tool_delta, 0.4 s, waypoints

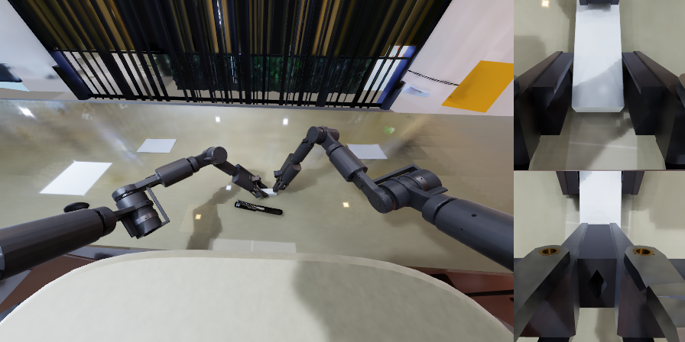R 96 664 472, -31 95 -1, -2 0 100, 0. L 42 689 472, 67 74 2, 3 1 -100, 30. Base. Head 0 49. Camera 708, 0 75 66, 100 0 0

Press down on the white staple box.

R497500504500500500500 L500500500500500500496
